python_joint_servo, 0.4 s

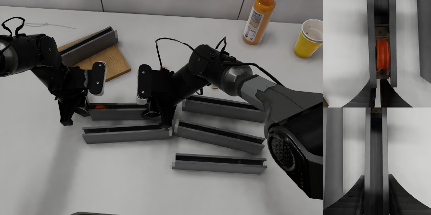R joints 31 133 -93 42 49 -91, 360 45 36, -8 57 -82, 99 11 -1, 21. L joints -11 114 -69 -17 48 86, 347 192 29, -3 -22 -97, -99 -9 5, 5. Camera 25 -23 687, 47 5 -88, 10 -100 0
right.servo_j([0.536, 2.322, -1.626, 0.736, 0.849, -1.589])
right.gripper.move(0.021)
left.servo_j([-0.190, 1.987, -1.202, -0.294, 0.835, 1.496])
left.gripper.move(0.005)

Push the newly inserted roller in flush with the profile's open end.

right.servo_j([0.527, 2.323, -1.627, 0.738, 0.855, -1.590])
right.gripper.move(0.000)
left.servo_j([-0.182, 1.972, -1.192, -0.291, 0.832, 1.495])
left.gripper.move(0.003)
